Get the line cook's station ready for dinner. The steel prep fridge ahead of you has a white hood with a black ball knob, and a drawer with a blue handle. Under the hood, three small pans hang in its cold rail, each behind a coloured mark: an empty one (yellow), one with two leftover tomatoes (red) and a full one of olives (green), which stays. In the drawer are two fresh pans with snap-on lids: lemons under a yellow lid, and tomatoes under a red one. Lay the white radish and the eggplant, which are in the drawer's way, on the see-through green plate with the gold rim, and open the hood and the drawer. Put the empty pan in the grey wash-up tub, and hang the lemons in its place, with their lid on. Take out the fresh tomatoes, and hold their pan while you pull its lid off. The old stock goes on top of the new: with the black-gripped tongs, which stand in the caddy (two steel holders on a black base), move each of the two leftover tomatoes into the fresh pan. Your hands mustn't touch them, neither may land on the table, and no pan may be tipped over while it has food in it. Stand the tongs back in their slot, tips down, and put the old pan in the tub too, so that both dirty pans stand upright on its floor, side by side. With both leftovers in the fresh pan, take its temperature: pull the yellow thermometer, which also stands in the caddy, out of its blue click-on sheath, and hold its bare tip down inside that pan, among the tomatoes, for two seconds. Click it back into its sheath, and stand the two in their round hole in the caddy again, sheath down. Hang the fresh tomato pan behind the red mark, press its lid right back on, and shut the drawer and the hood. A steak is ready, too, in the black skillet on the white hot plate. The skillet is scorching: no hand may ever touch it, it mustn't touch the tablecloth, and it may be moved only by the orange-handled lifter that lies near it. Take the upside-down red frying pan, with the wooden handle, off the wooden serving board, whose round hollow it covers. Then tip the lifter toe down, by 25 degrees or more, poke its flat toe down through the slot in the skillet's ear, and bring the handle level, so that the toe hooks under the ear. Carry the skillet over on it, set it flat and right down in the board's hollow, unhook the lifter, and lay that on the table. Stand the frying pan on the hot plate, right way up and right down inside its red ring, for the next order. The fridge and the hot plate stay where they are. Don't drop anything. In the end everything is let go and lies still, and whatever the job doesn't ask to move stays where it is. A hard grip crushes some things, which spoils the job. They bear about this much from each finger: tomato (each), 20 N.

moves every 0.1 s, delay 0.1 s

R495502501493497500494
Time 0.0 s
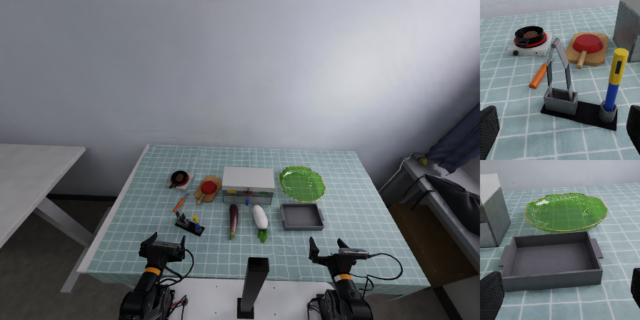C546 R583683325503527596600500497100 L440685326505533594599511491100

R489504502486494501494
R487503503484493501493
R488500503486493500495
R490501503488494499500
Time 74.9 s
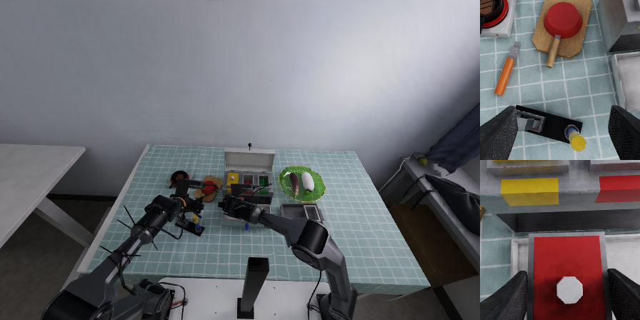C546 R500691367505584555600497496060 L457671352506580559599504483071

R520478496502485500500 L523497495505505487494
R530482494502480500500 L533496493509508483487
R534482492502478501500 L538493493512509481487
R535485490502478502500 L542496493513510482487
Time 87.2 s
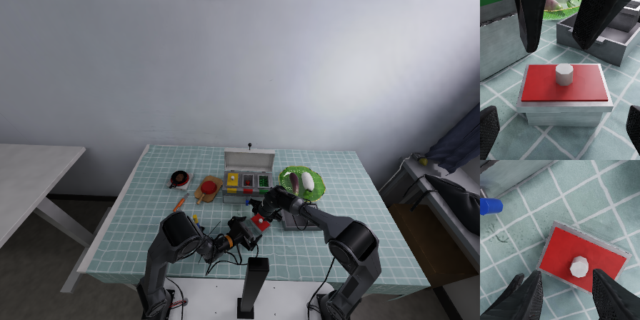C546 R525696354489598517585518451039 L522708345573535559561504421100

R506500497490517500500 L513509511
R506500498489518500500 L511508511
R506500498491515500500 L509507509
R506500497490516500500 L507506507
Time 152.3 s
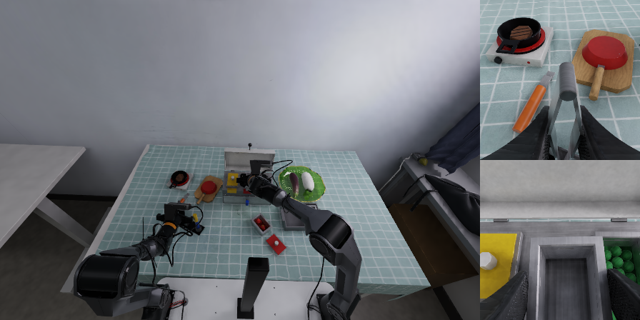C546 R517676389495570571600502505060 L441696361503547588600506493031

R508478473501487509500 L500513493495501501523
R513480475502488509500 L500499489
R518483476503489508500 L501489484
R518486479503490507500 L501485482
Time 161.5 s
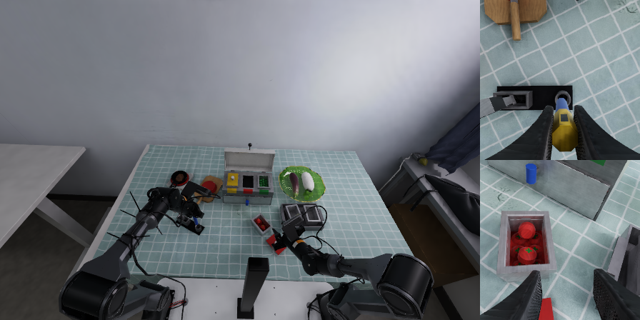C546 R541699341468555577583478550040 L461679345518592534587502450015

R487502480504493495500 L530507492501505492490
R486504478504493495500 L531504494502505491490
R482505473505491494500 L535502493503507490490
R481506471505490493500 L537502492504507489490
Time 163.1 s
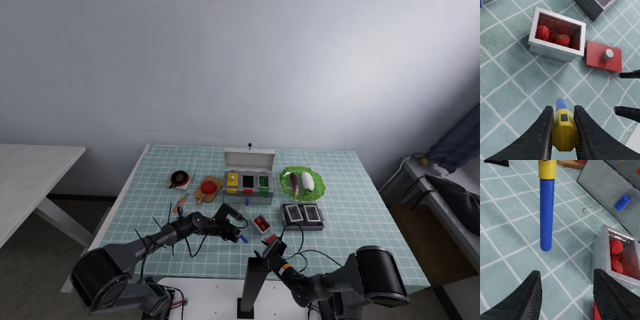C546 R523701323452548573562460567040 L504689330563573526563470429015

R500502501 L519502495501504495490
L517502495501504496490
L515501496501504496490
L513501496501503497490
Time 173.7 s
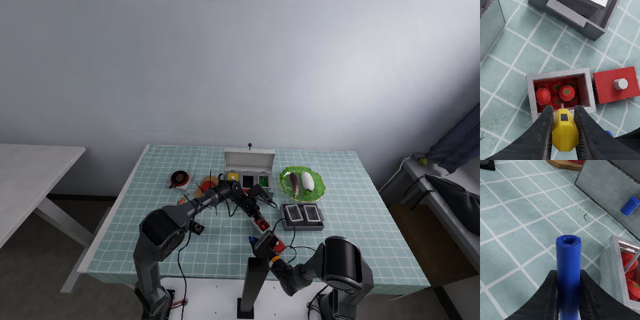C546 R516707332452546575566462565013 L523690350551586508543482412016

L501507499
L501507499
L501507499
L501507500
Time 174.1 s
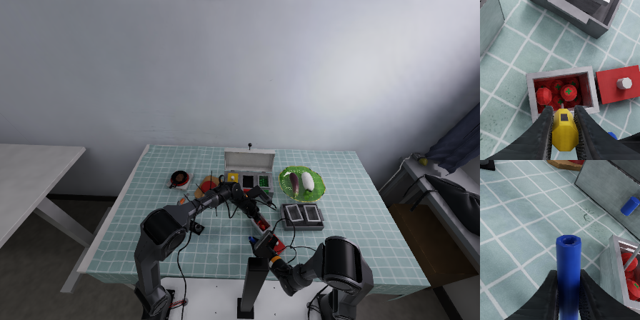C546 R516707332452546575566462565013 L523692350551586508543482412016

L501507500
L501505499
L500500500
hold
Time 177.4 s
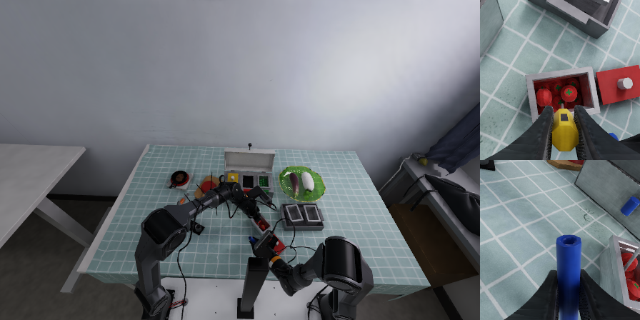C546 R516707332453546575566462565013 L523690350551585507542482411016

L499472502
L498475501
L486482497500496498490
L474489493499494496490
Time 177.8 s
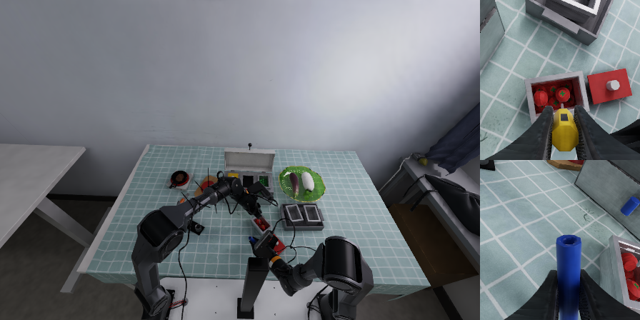C546 R516707332453546575566462565013 L523683350552585508542483411016

L465487491499493494490
L464483490500493491490
L465477491502493490490
L466475491502493490490
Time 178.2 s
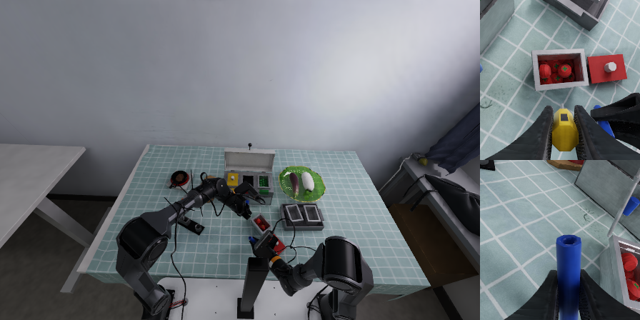C546 R516707332453546575566462565013 L510679346556582509547477415016

L468475488502492489490
L469477483501492489490
L477480473500492488490
L485484467500492487490
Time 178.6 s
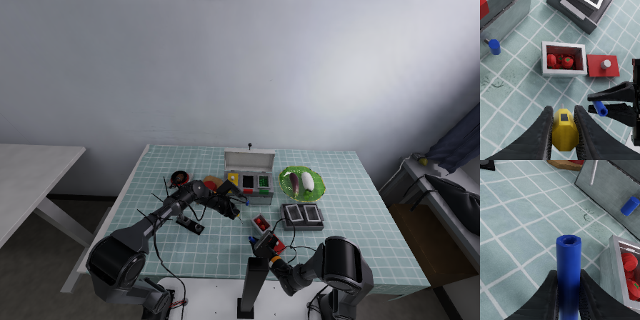C546 R516707332453546575566462565013 L499672342563576517553474420016

L493489475500494490490
L502494479501495492490
L507496482501495493490
L509497483501494494490
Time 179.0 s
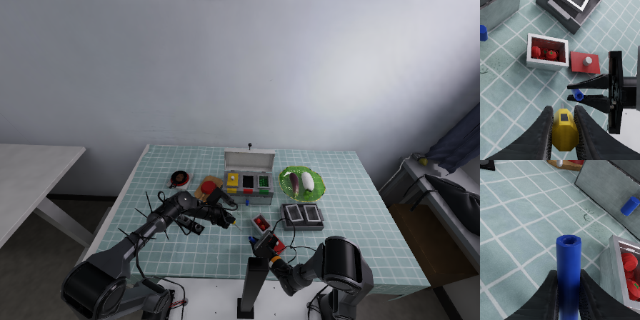C546 R516707332453546575566462565013 L498671332568571518554468422016

L509497485501495494490
L507497490501495495490
L506500496501496496490
L506502500500497497490
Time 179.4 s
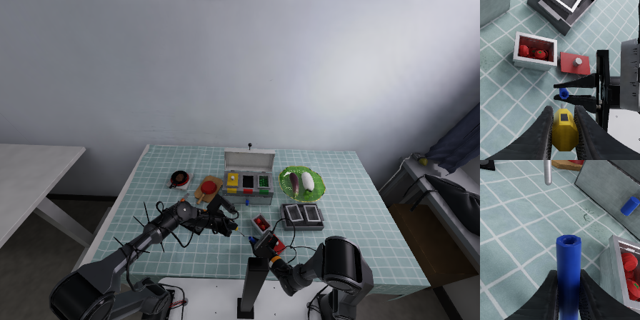C546 R516707332453546575566462565013 L500671328570568521555467423016

L506504501500498498490
L506505501
L506507501
L505508502
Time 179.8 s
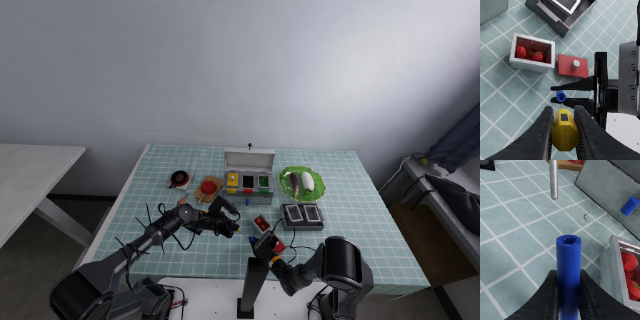C546 R516707332453546575566462565013 L502672328571567521555466424016

L504506502
L502503502
L502501502
L501501501
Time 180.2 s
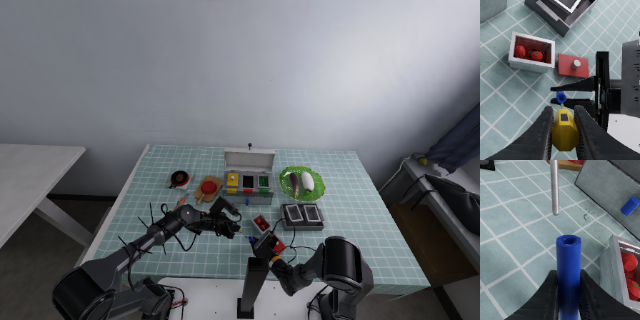C546 R516707332453546575566462565013 L502674328571567521555466424016

L501501501
L501501501
hold
hold
hold
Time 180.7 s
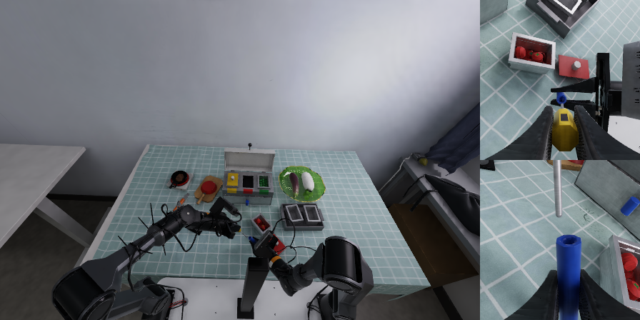C546 R516707332453546575566462565013 L503674328571567522556466424016

hold
L502501501501500500490
L504503501
L505504502502501501490
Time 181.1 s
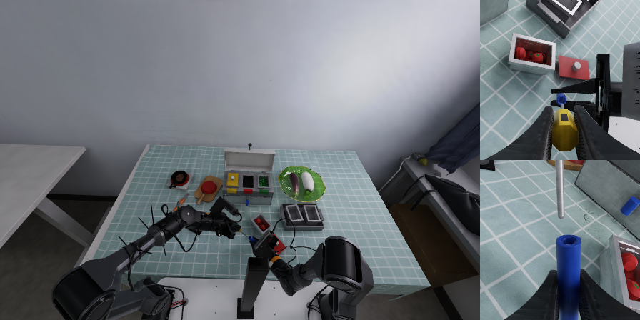C546 R516707332453546575566462565013 L503674328571566522555466424016

L506504502
L505505501
L505506501
L504506501
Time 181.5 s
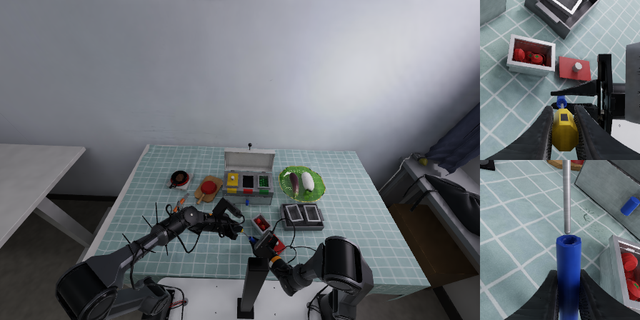C546 R516707332453546575566462565013 L505676328571567522555467423016

L504507500
L504507500
L504506500
L504507500
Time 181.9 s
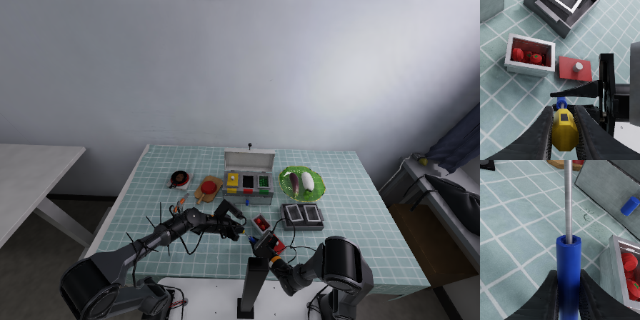C546 R516707332453546575566462565013 L506678328571567523555467423016

L504507500
L503507501
L503507501
L504507500
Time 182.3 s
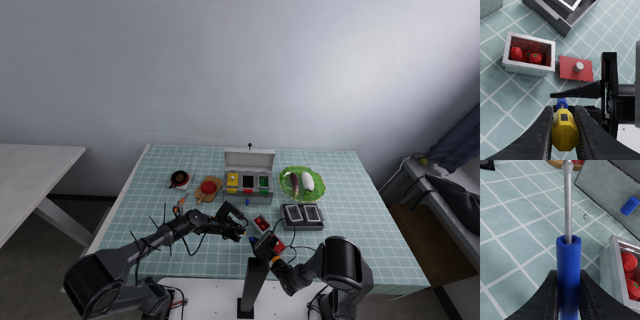C546 R516707332453546575566462565013 L507681328571567523555467423016

L504506500
L504506500499499501490
L504507500
L504506500
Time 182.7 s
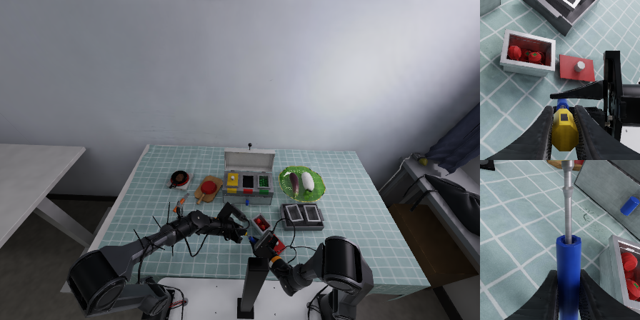C546 R516707332453546575566462565013 L509683328570567523555468423016

L504507500
L504507499
L504507499
L504507500
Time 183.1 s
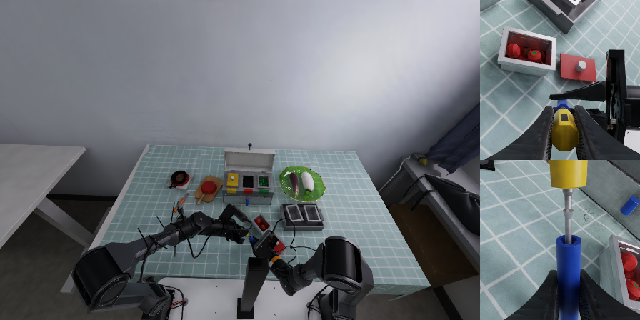C546 R516707332453546575566462565013 L510685328570567523556467424016

L504507500
L504506500
L504506499
L504507499
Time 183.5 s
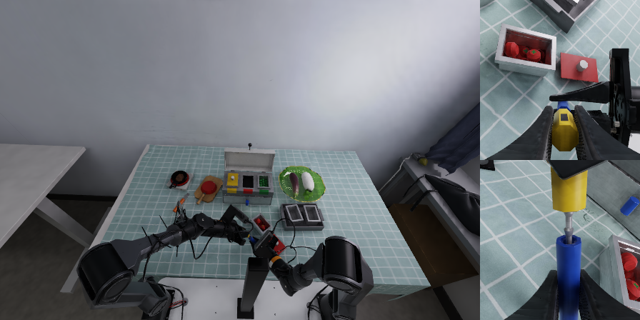C546 R516707332453546575566462565013 L511687328570568523556467424016

L504507499
L504507500
L504507500
L504506500
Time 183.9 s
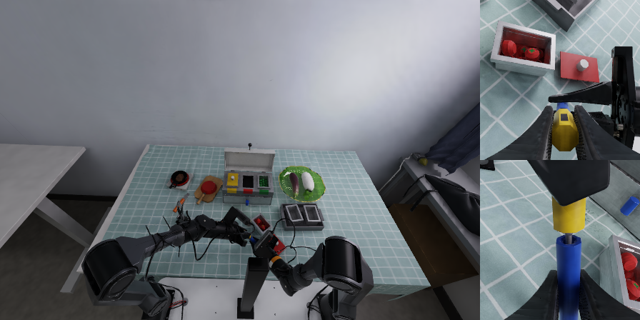C546 R517707332453546575566462565013 L513690328570567523556467424016

L503507500498500500490
R498499500 L502509500
R497499500 L502510499497501499490
R497498500 L502511499
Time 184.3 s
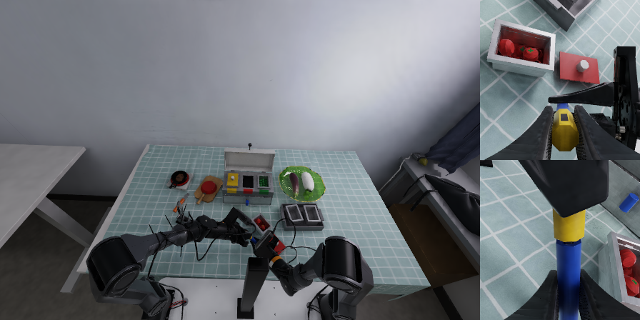C546 R517707332454546575567462564013 L514691328571567522556466425016

R497498500 L501508499
R496497500 L501509498497502500490
R496496500 L501511498497502500490
R496496501 L501511497497502500490
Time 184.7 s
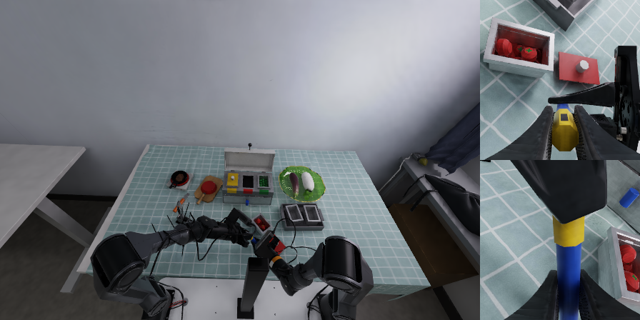C546 R518708332455548575567462564013 L515693328572566521555465425016

R495495501 L500509498
R494494501502499502490 L498508498
R494494500502499502490 L498507497
R495494500502499502490 L498507497
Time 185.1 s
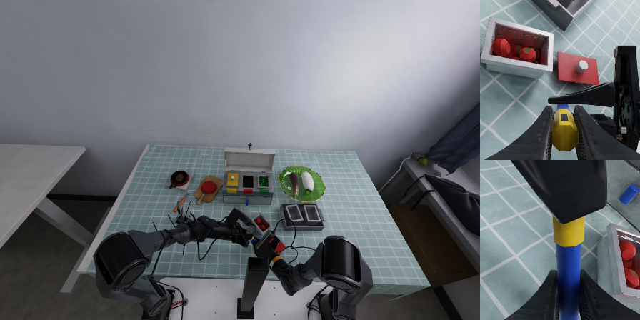C546 R519709332455549575567462564013 L515693328572566521555464424016

R495494500 L498508497
R495495500 L498508497
R495495500 L500500500500500500490
R495495500
R495495500
R495496500
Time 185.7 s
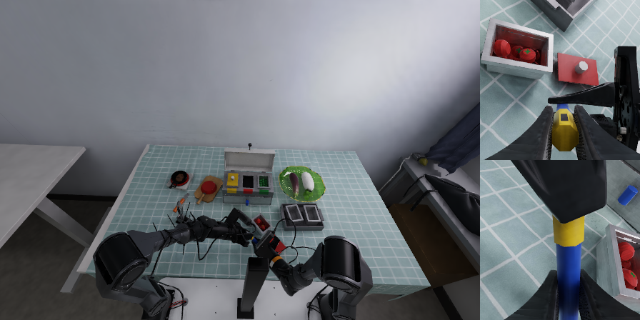C546 R519708332455548576567462564013 L515693328572566521555464424016

R495496500 L500502499
R496496500501499502527 L500502499
R495496500501499502527 L500502500
R498499499500499500519
R510514498495502495500
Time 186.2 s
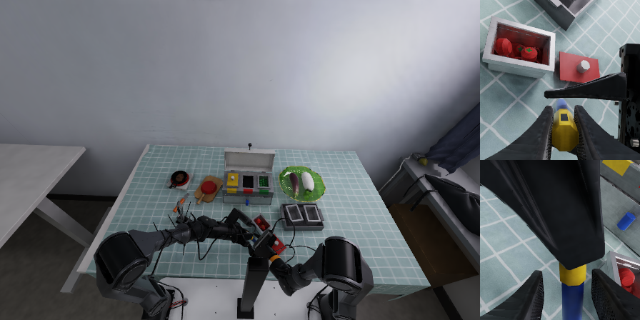C546 R513702333449539577567462564039 L515694328572566521555464425016

R514517498494502494500
R513515498495502495500
R511512499496502496500
R516501489498502497500
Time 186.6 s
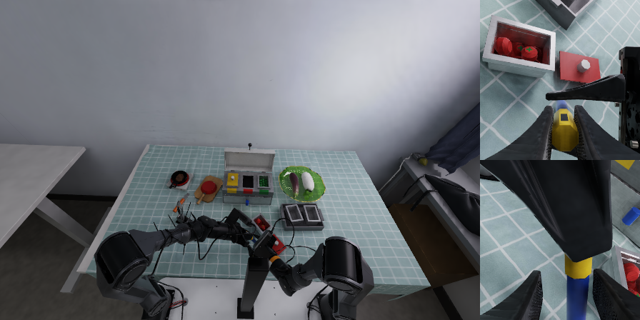C546 R515705332451544575566462565039 L515694328572566521555464425016

R520491479
R523484470
R516488479
R514495500495502501538 L488491503499497504490
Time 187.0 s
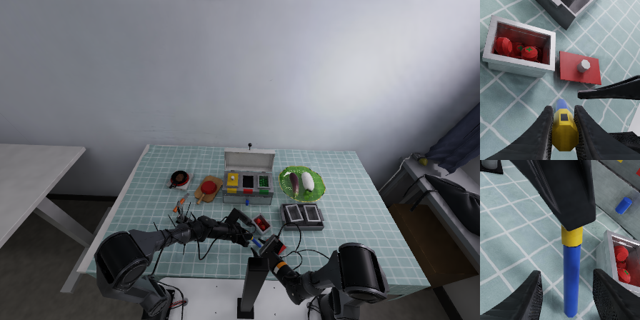C546 R521702324453545576567463564039 L515694328572566521555464425016

R513499516491504503538 L475484507499493508490
R510500517490503503523 L474482509499492508490
R509500518489502503500 L470478513500491508490
R509500520488503504500 L468476514499490509490
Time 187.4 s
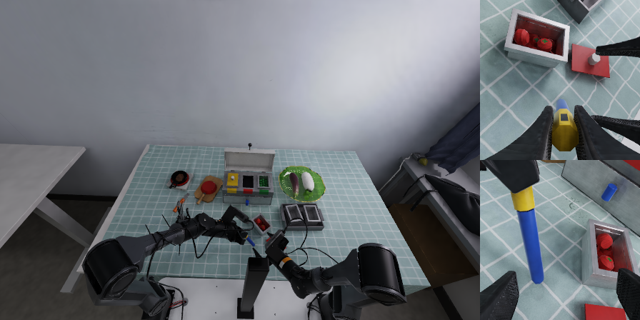C546 R526702330456552573572471564077 L508690330564573524562468429016

R506498517490502504500 L472478512499491508490
R504496519490502505500 L470479513499490508490
R505495523489503505500 L466479513500490510490
R503495520491503505500 L470481513501491508490
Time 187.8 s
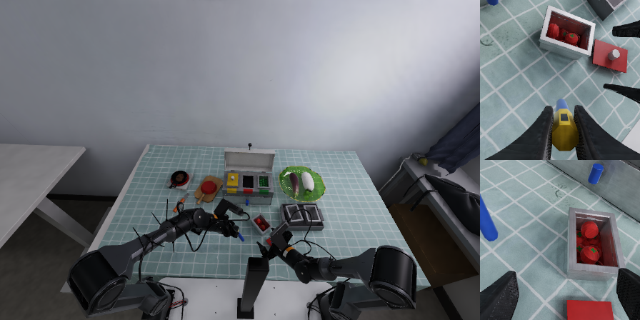C546 R531702336457560568576484562077 L498684333553580527572474436016

R504495521491503505500 L468482513500490508490
R507495523489503505500 L464483514500490509490
R506495521491503504500 L469485512500491508490
R499499515495501502500 L467487513501490509490
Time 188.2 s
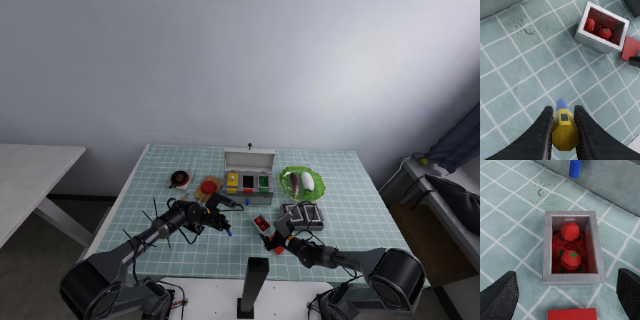C546 R534702342457566562580496560077 L487680337541586530581481444016

R493503512 L463489515501489510490
R491504511 L468490513501491508490
R493502509 L465492514501491508490
R495499507 L463494514501491509490
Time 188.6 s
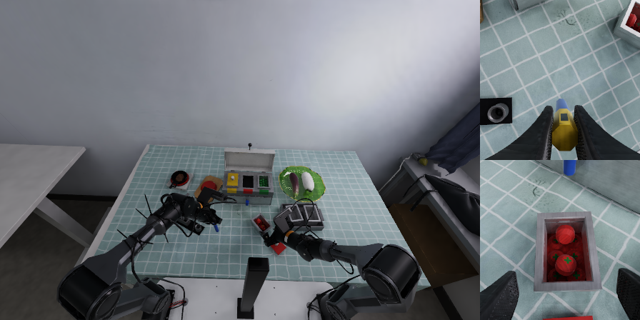C546 R533704344457567560580497559077 L476678340528591532587490452016

R495497505 L467495513501491508490
R496497505 L471496513501492507490
R496498505 L474497512501493506490
R496497505 L477498511501494506490
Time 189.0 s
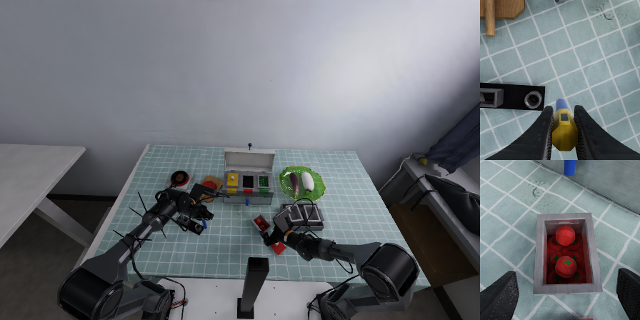C546 R533704344457567561580498559077 L466678344517593533592498460016

R497498504 L481499510500495505490
R498498503 L484499509501496504490
L487499508501496503490
L493501507501497502490
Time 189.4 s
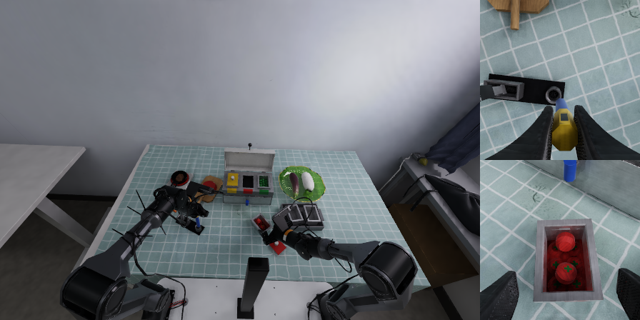C546 R532703345457566561580497559077 L461678345511594533593502464016

L496504506
L499506505
L500507505
L500507505
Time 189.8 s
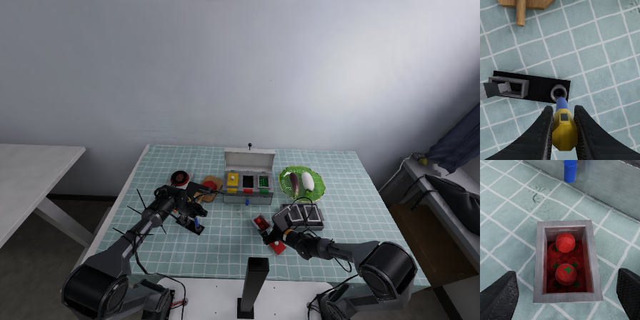C546 R532703346457566561580497560077 L460680345509594532594503465016

L500504506
L500501506503500499490
L500500506503500500490
L500500506503500500490
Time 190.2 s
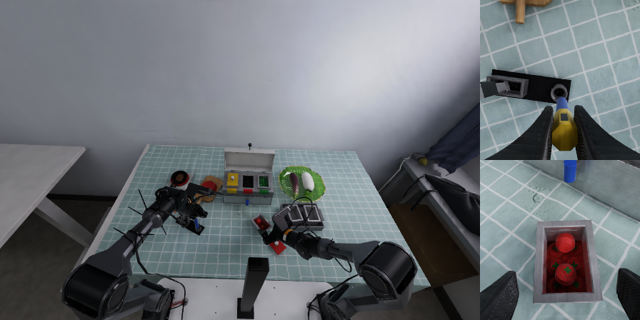C546 R532703346457566561580497560077 L460681345509594532594503465016

L500499506503500500490
L500499505
L500500503
hold
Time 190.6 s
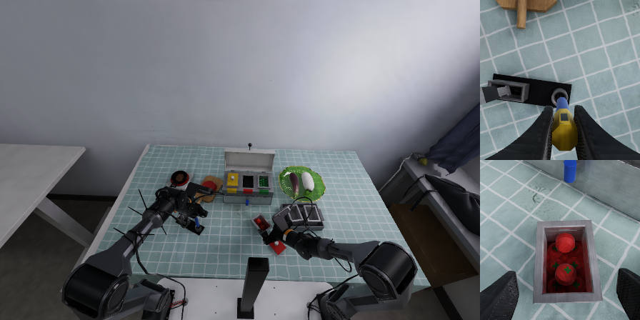C546 R532703346457566561580497560077 L460681346510594534594503465016

hold
hold
hold
R496503506 L498504500501499499490
R492505512 L496508500503498498490
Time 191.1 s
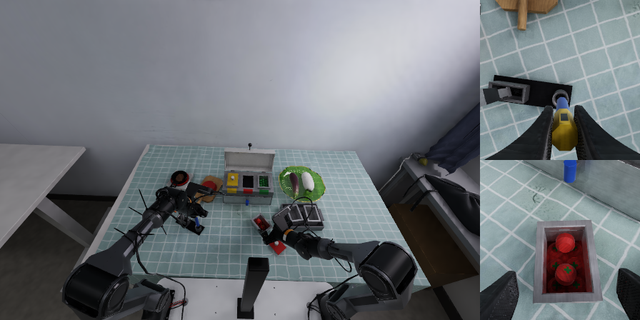C546 R532703346457566561580497560077 L460681347509593534594503465016

R490507514500499501500 L497512500502499499490
R490508512 L500511500
R492508508 L502509500
R494506506 L502507500
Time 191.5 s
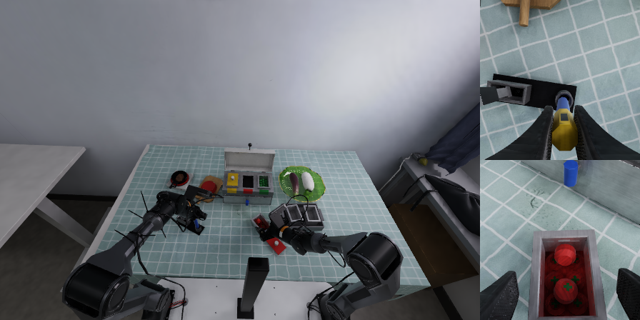C546 R529706350456566561580498560077 L459686347509593536594504466016

R495505505 L501508500
R495504504 L501509499
R496504504 L501509499
R497502503 L501507499
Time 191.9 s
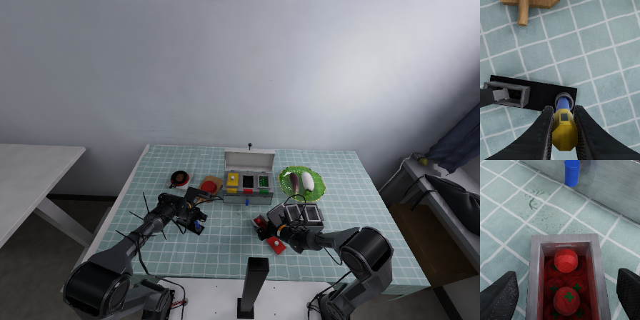C546 R527708352456566561580498560077 L459688347509593536594504467016

R497502502 L502506499
R497501502 L502506500
R498501501 L502504500
L502502499
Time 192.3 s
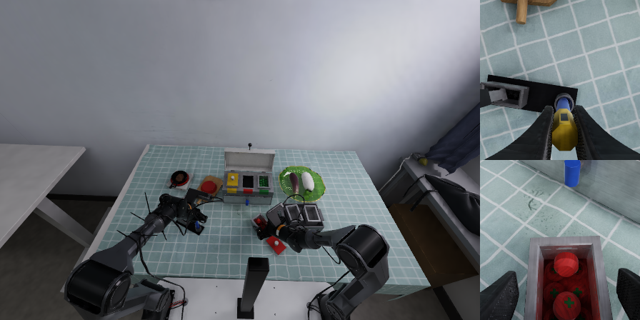C546 R527709353456566561580498560077 L459690347509593536594504467016

hold
hold
R499499500501500500494
R499500500501500500494
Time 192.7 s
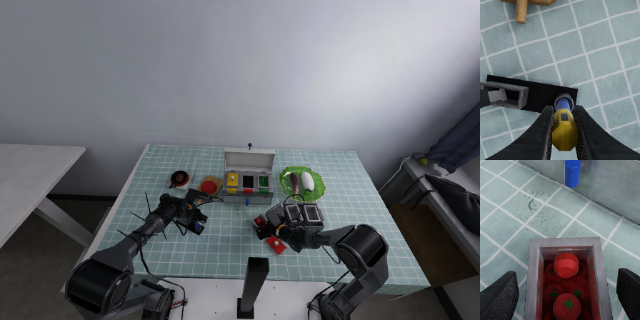C546 R527709353456566561580498560075 L459690347509593536594504467016

R499500499501500500487
R499500499500500500487
R500501499500500500487
R501501499499500500487
